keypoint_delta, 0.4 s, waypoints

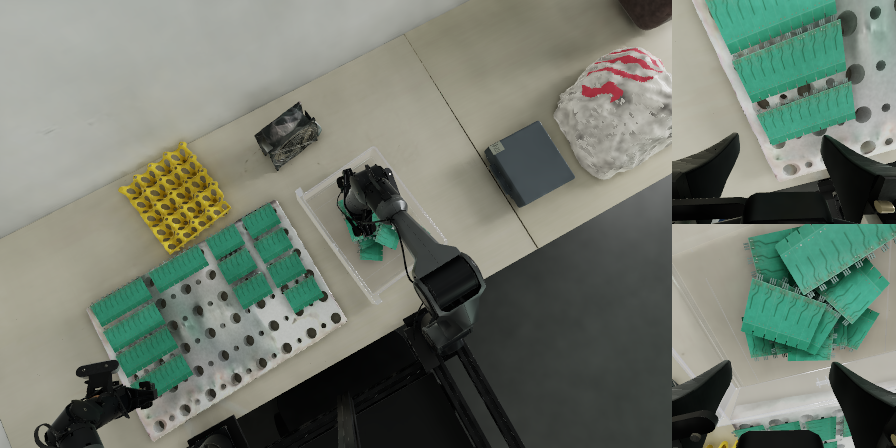R 46 1020 195, -11 99 -6, 30 -2 -95, 98. L -454 996 -226, -1 100 1, 99 1 17, 82. Camera 1111, 0 99 15, 100 0 0

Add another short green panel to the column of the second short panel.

R550507512522503510458495491 L489490487490498433518501557
